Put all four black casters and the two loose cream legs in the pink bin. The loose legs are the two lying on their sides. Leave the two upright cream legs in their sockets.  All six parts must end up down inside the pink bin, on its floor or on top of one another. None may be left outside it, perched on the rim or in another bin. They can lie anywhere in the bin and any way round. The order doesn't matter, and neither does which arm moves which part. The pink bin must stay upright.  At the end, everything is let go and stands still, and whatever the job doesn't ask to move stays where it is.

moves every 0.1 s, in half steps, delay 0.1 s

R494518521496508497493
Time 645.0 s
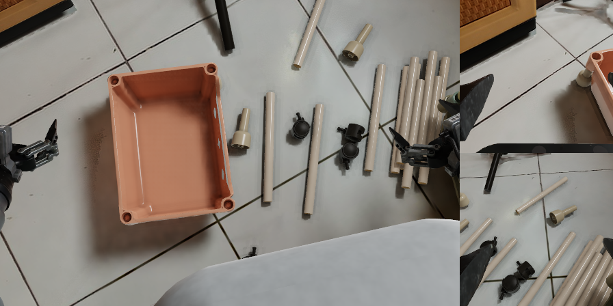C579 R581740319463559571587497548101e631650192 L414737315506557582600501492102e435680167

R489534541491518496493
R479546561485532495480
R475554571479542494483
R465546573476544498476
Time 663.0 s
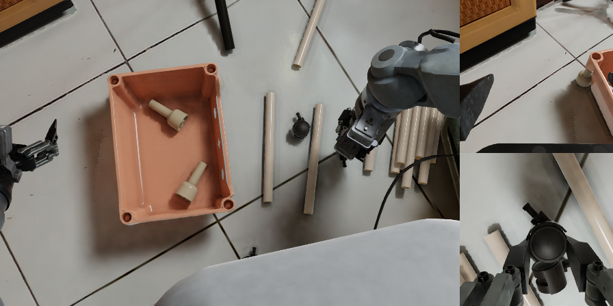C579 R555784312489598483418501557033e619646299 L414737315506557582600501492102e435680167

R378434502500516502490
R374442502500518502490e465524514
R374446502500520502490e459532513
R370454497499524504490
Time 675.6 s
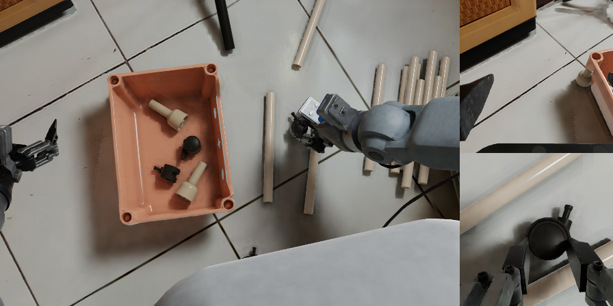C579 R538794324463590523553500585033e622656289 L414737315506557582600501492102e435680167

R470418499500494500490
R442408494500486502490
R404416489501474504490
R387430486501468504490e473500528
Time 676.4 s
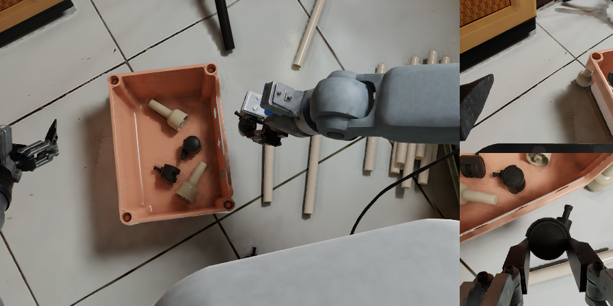C579 R503771318455589507517501598033e611653300 L414737315506557582600501492102e435680167

R379506486502460500490
R380516489502460500490
R392538489500466500490
R401554495500472500490
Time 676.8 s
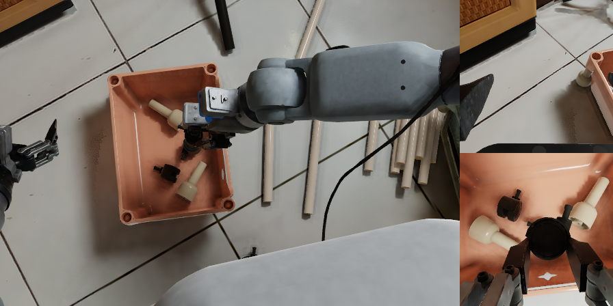C579 R477773313453588494488501599033e589657309 L414737315506557582600501492102e435680167

R435574501502480498490
R461584503502488498490
R493578503
R503562505
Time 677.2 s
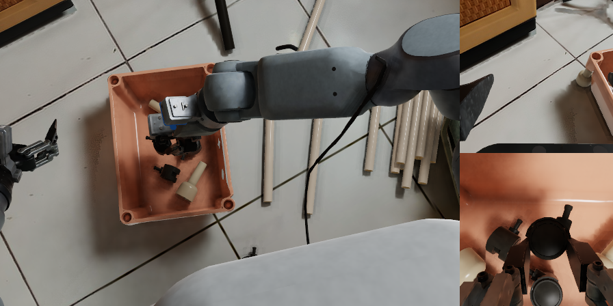C579 R466787311454588489478500597033e572663308 L414737315506557582600501492102e435680167

R505544507
R504534503e491526480
R504518501500500500516e499520484
R502508500498502500516
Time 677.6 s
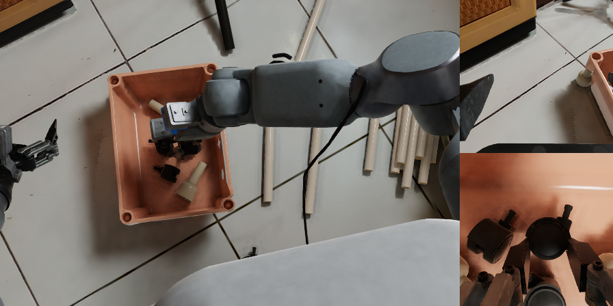C579 R467794312454588490478500597033e568667306 L414737315506557582600501492102e435680167

R500500502500500500514
R500500502500500500505
hold
hold
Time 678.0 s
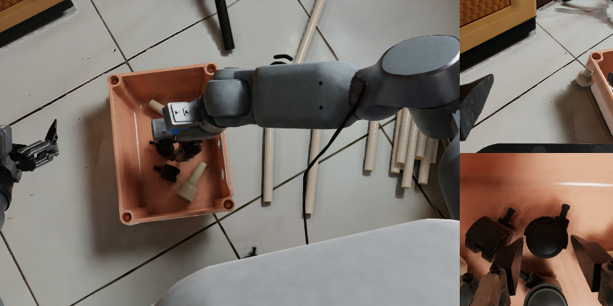C579 R467794312455588489478500597048e570666306 L414737315506557582600501492102e435680167

R514470502
R528442505
R546404504500490498500
R554384493500478498500
R564382471503468496500e580418533
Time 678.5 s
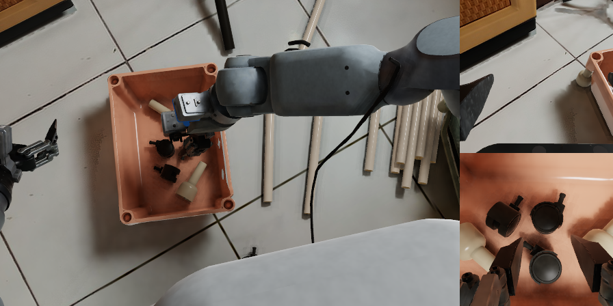C579 R476778313457589487472501596048e580657310 L414737315506557582600501492102e435680167

R573394446503462494500e573420523
R571414411501456496500
R571432399503452494500
R572460381503450492508
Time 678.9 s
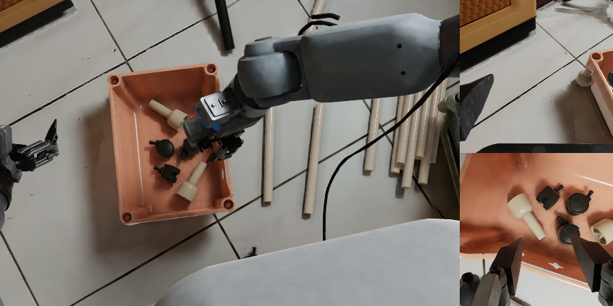C579 R491761300466592478445500583048e591643315 L414737315506557582600501492102e435680167

R568474372505450493508
R564496367505452493509
R563510365505454495505e492506501
R556534370503458494500e480530496
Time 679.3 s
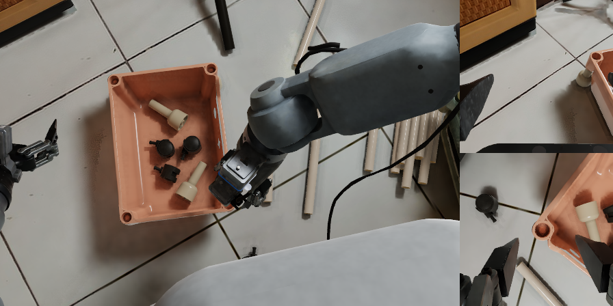C579 R504760277479594474420499560058e591639317 L414737315506557582600501492102e435680167

R552550369501464494500
R538576399501474496500
R530592426500482498500
R520590467500492498500
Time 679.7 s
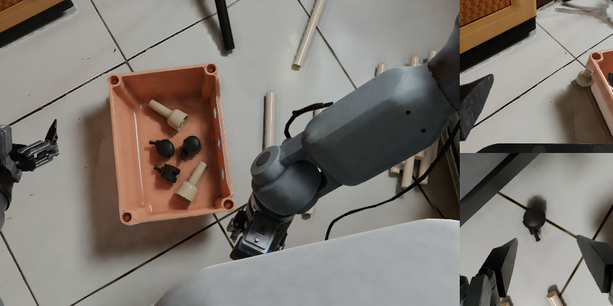C579 R511774256486595472409499542059e586647315 L414737315506557582600501492102e435680167

R512576488
R504544503
R504516501
hold
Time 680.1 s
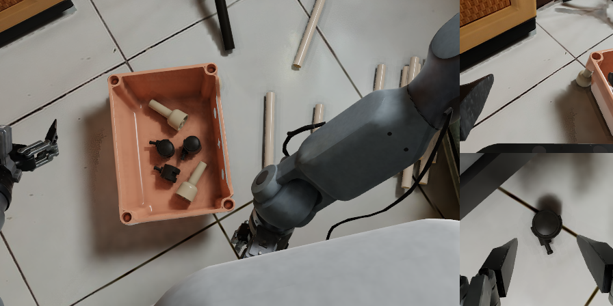C579 R512783255487595472409500542059e582654312 L414737315506557582600501492102e435680167

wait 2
R497518495
R494536491
R494544487
R496544487
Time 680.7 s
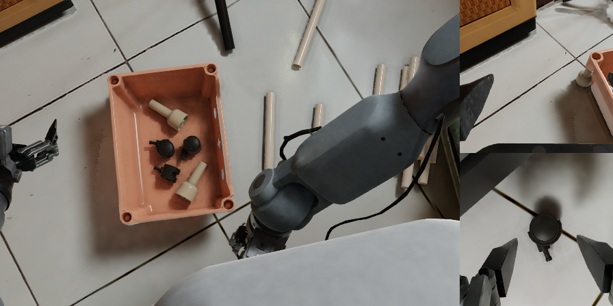C579 R511788253487595472409500542059e580657311 L414737315506557582600501492102e435680167

R498538489
R499532492
R499522496500500500493e505522485
R498514498500500500493e508518487
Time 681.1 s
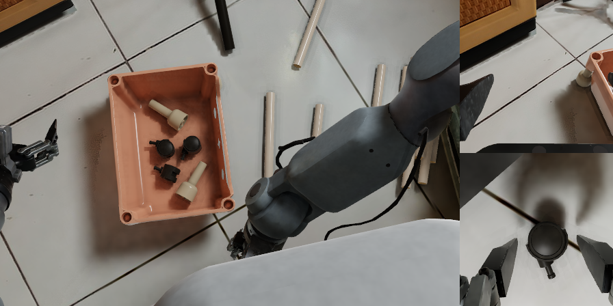C579 R510795251487595472409500541057e578662308 L414737315506557582600501492102e435680167

R500504500500502500460
R500500502500502500460
R500500500500502500460
R498500500500500500468
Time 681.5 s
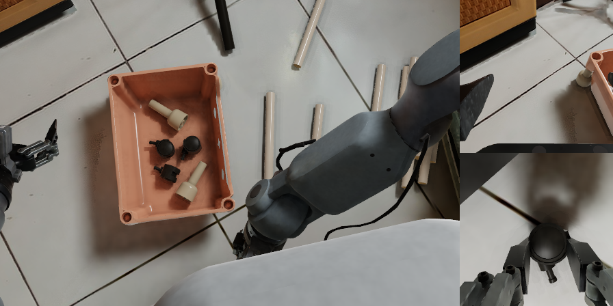C579 R510795251487595472409500542033e579663307 L414737315506557582600501492102e435680167

R500500500500500500468
R500500500500500500468
R500468500
R500438500
R492398509498510502490
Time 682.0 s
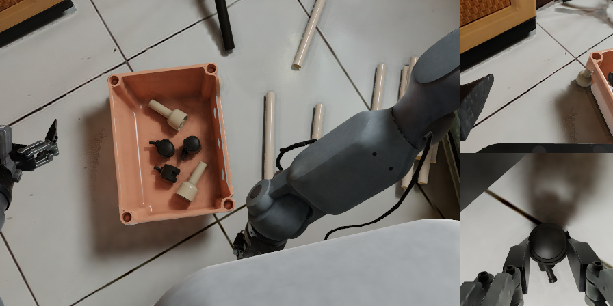C579 R511790251488595472409500542033e582660309 L414737315506557582600501492102e435680167

R485374514498520502490
R473372538497532504490
R460378552495540505490e578460496
R450404585497548506490e572476486
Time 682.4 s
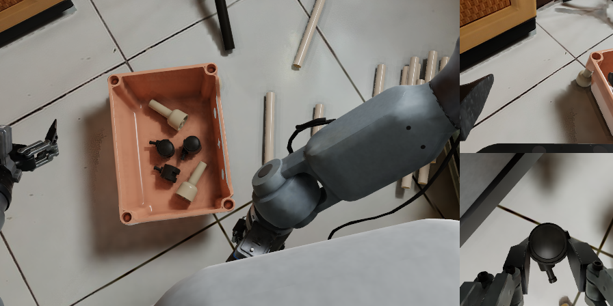C579 R508767259481595473420501560033e592651311 L414737315506557582600501492102e435680167

R440424599495552507490
R435454612497554508490
R436474619499556508490
R436496617497558506490
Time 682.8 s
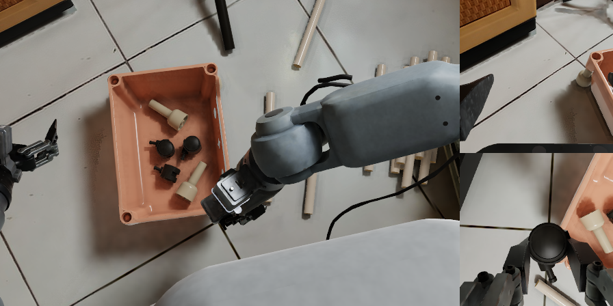C579 R496756277469593479444500583033e601650308 L414737315506557582600501492102e435680167

R436508617497560506490
R435524614499558506490
R437534615501556506490
R434552608501556506490
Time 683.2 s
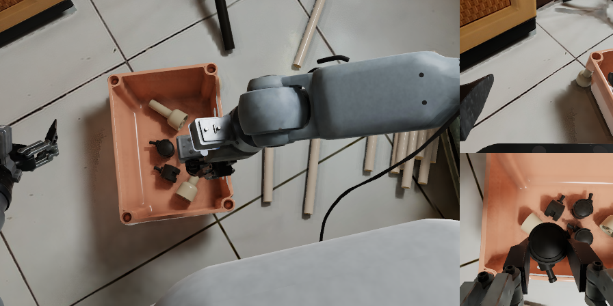C579 R481759302457590495488500599033e596657306 L414737315506557582600501492102e435680167

R434564598499554504490e438556485
R435582582499548504490e421552488
R435592580501542504490
R450604554500530500490
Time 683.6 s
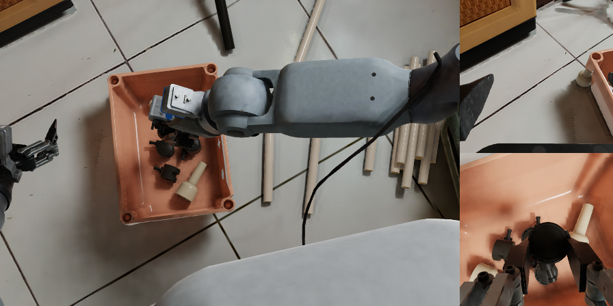C579 R466774319454588510522500598033e583667303 L414737315506557582600501492102e435680167

R456600541500518500490
R468580529500510498490
R484564522e440508495
R492544513e457500500
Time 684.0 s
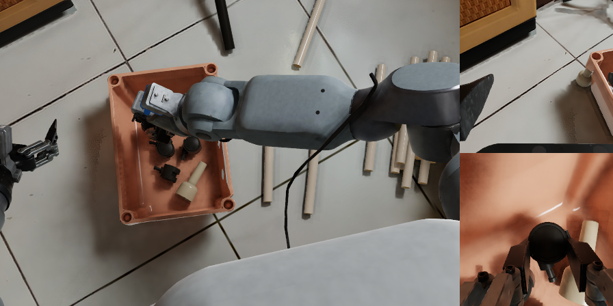C579 R457789324455588514530501595033e568674298 L414737315506557582600501492102e435680167

R494532513
R498516510500500500516
R501508504500500500516
R504504501500500500514
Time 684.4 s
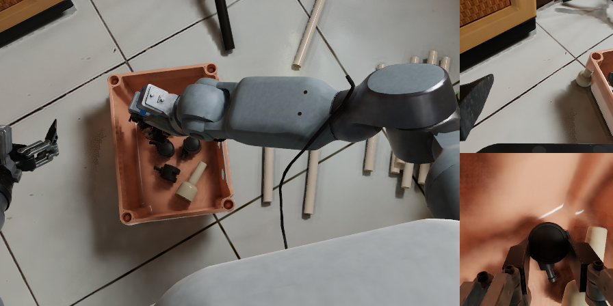C579 R456793326455588514530500596043e563675298 L414737315506557582600501492102e435680167

R502502500500500500505
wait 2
R502502498
hold
R515480497
R529458495
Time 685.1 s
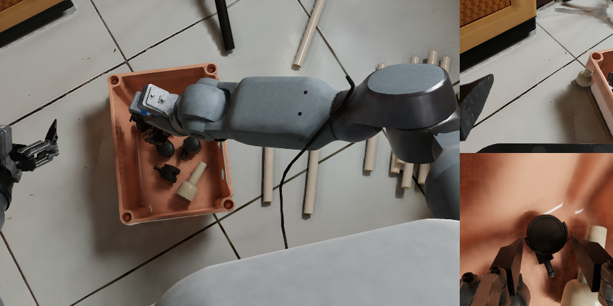C579 R458793325455588514529500596048e567674299 L414737315506557582600501492102e435680167

R549428501
R559408502
R576406506500500500507
R579408504498498500507e594430531
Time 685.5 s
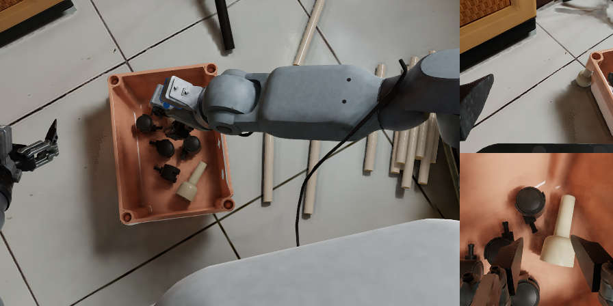C579 R473779326457589514530500595049e584667303 L414737315506557582600501492102e435680167

R581412504498498500519e590420528
R589416512502498500516
R594426507500498500521
R597432503498498498513
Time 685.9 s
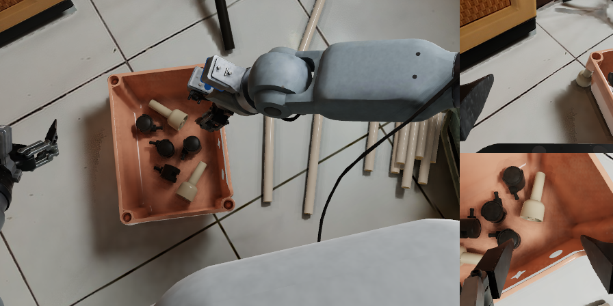C579 R492764329458590513530500595071e603653305 L414737315506557582600501492102e435680167

R596438507500498500508e580416494
R596446507e577416489
R582462507
R558474504
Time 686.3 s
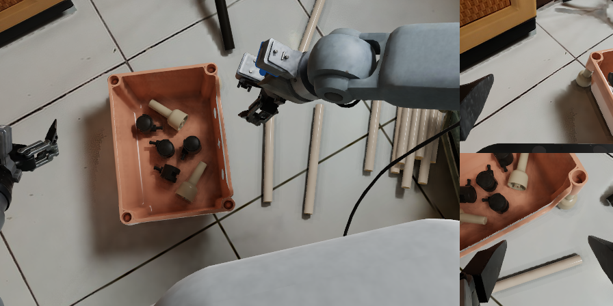C579 R512754331458590513530500595079e617640303 L414737315506557582600501492102e435680167

R524486500
R506494499
R494496497e495492507
R496496499e495492507
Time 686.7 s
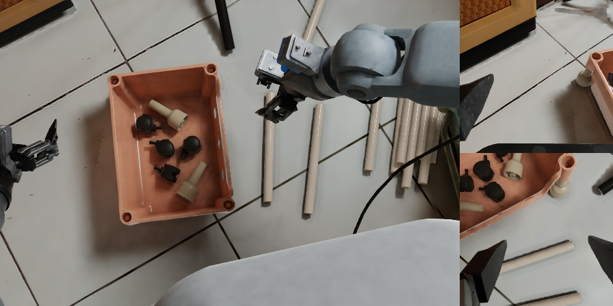C579 R515753330458590513530500595079e622636301 L414737315506557582600501492102e435680167

R496496501
R496496501
R496496499
R496496501
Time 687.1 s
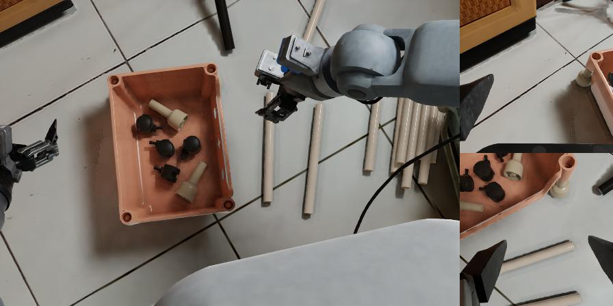C579 R515753330458590513529500596079e621635301 L414737315506557582600501492102e435680167

R496496501
R496496501
R498498500
R498498500
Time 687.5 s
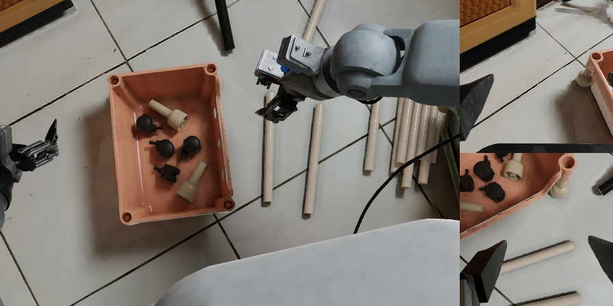C579 R515753331458590513529500596079e621635301 L414737315506557582600501492102e435680167

hold
hold
hold
hold
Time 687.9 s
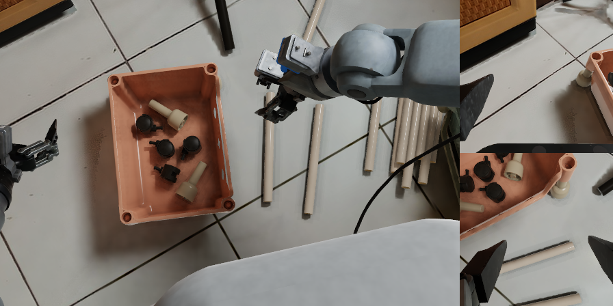C579 R515752330458590513529500596079e621635301 L414737315506557582600501492102e435680167

hold
hold
hold
hold
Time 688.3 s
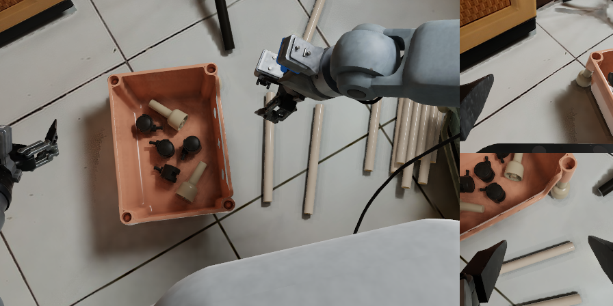C579 R515752330458590513529500596079e621635301 L414737315506557582600501492102e435680167

done
